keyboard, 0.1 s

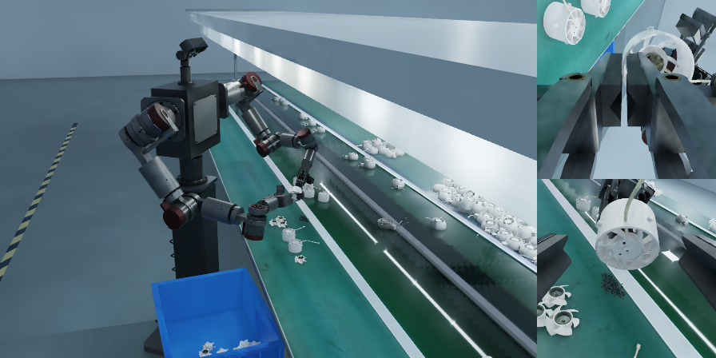R 94 705 1750, 37 21 90, 92 -23 -32, 73. L 110 727 1807, -27 29 -92, 17 -93 -34, 3. Camera 871, 0 34 94, 100 0 0

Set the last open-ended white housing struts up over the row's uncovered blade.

R> f1 i1 L> r1 s1 k1 j1 x2
